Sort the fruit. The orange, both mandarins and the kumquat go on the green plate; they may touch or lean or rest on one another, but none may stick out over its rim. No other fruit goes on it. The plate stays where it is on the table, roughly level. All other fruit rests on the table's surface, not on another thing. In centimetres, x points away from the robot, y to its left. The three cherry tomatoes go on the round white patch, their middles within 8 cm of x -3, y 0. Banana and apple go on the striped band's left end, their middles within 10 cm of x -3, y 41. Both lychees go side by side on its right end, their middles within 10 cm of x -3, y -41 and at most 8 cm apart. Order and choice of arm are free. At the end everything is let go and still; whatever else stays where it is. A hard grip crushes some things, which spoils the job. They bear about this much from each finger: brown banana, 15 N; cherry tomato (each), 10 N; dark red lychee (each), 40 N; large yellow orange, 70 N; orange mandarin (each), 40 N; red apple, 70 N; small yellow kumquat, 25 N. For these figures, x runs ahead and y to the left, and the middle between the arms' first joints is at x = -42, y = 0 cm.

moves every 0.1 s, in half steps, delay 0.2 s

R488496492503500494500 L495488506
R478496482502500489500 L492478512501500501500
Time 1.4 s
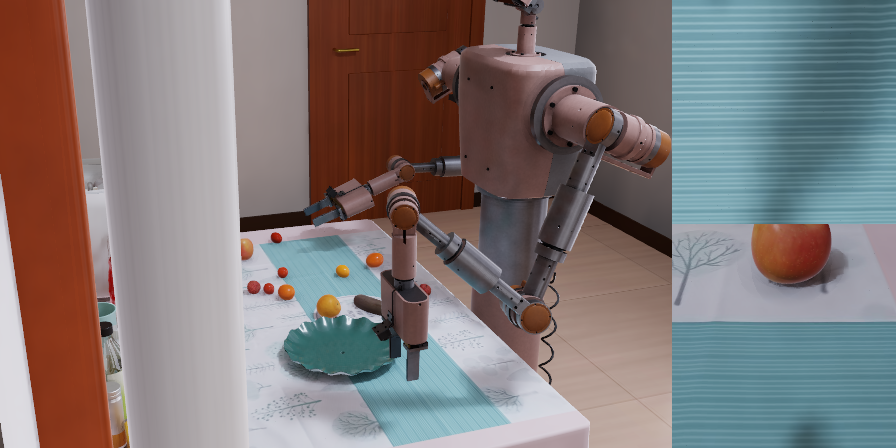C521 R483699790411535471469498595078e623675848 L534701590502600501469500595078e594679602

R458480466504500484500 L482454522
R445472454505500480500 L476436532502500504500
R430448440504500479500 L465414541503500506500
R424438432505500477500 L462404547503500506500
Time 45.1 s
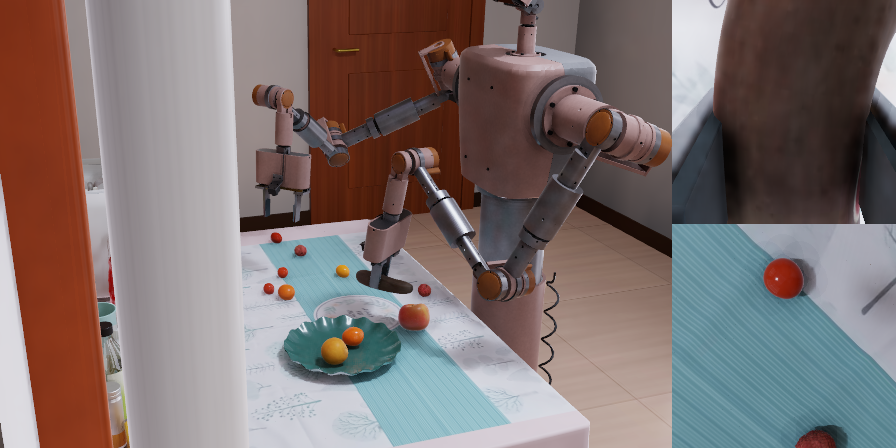C521 R467683746495599491411500545078e502658809 L526702684485598510552500585028e584678631

L519494359
L521498358
L521502358
L521502358
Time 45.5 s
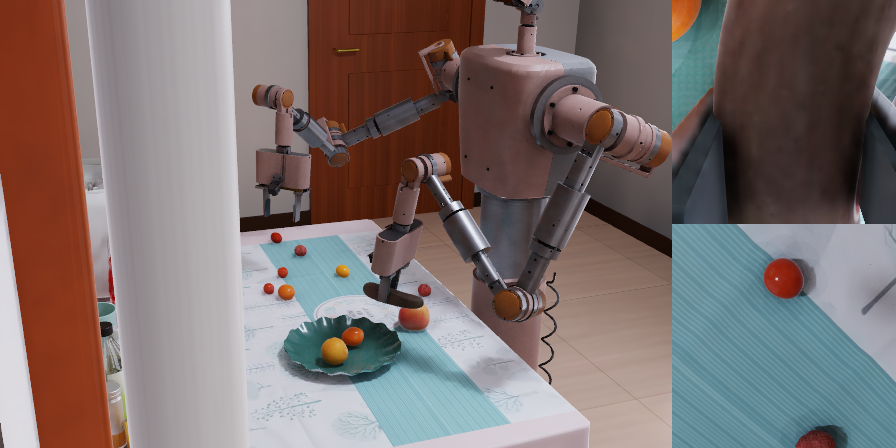C521 R467683746495599491411500545078e502658809 L530699657484598510553500585028e589679610

L521502358
L522502359
L522502359
L521506361
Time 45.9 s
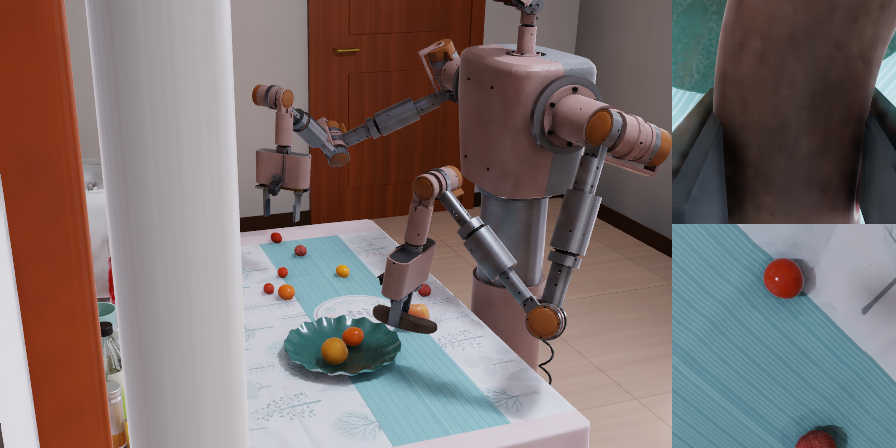C521 R467683746495599491411500545078e502658809 L534699629485598510553500585028e600678591

L521510363
L520522376
L519530389e561490464
L517544409e556500481
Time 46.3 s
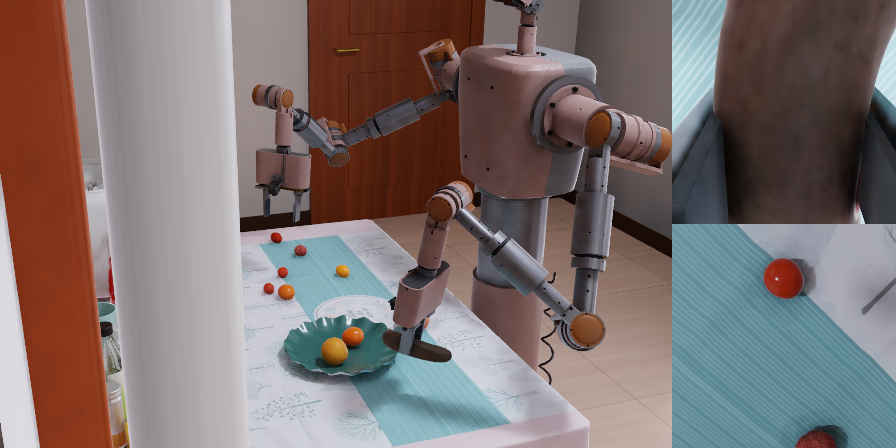C521 R467683746495599491411500545078e502658809 L538700602484598510553500585028e613674577

L514554426
L511562456
L508564474
L504558490
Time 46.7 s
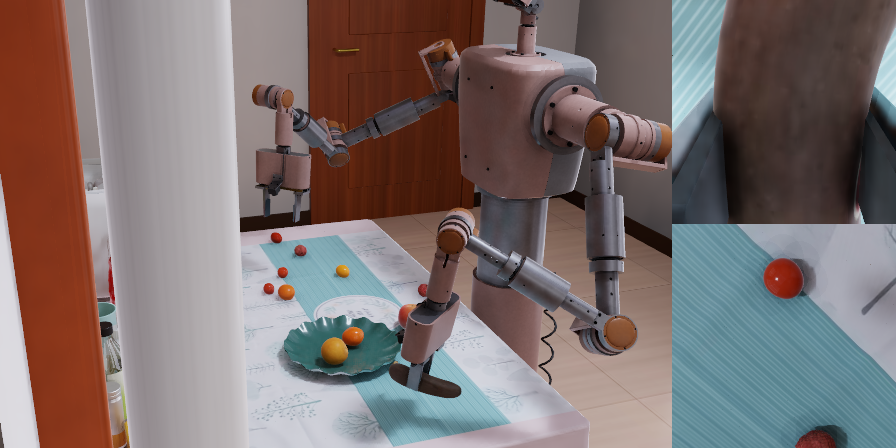C521 R467683746495599491411500545078e502658809 L540709585484598509552500585028e624674572

L504550496
L504538498
L503528500
L503516500
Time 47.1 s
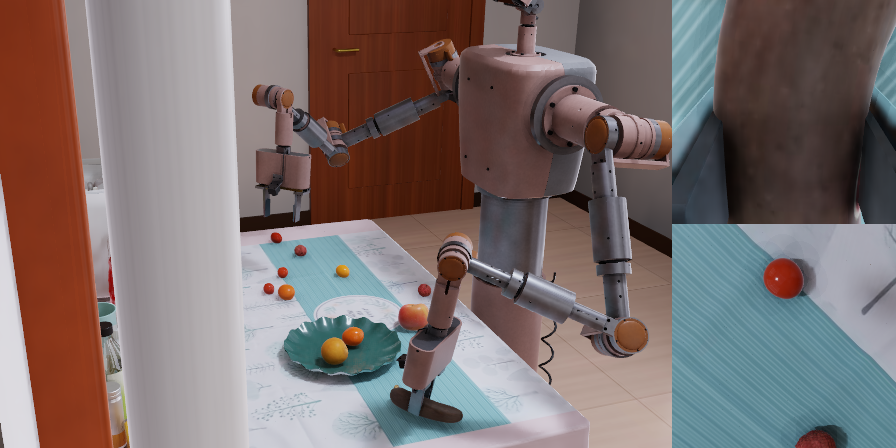C521 R467683746495599491411500545078e502658809 L541719583484598509551500586028e629675573

L503508500
L501506499499500499521
L501506499500500500521
L501504499500502500507
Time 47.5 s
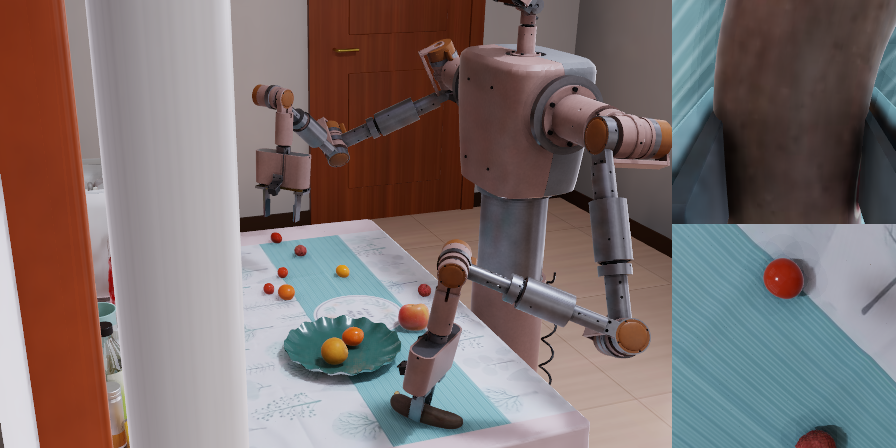C521 R467683746495599491411500545078e502658809 L541722583485598509551500586035e630676573

L503502500
L501502499
L501502499
hold
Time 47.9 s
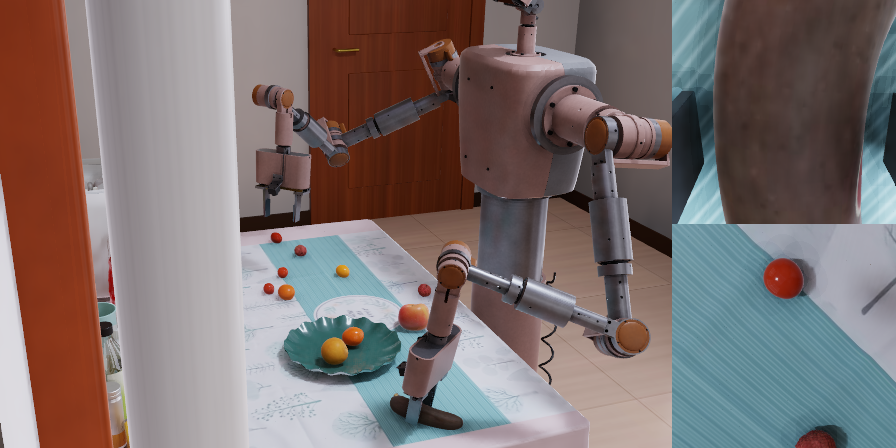C521 R467683746495599491411500545078e502658809 L541722583485598509552500585049e629676573

L501482499
L501460499
L498430526500498500500
L498412552499496499500
L495426594499496499529
L494446626497494497529
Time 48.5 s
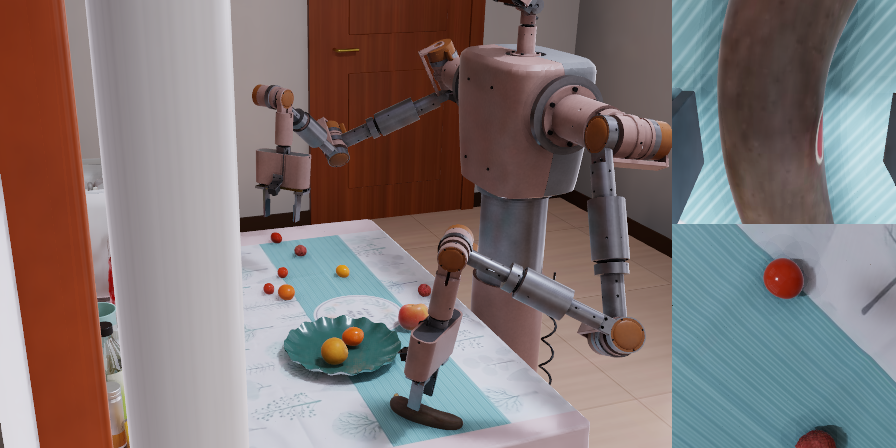C521 R467683746495599491411500545078e502658809 L542713586486599509550500587049e625675574

L495466643498492496511
L495474646498492496500e419534602
L497484647497490494500e422530613
L494486650498488493500
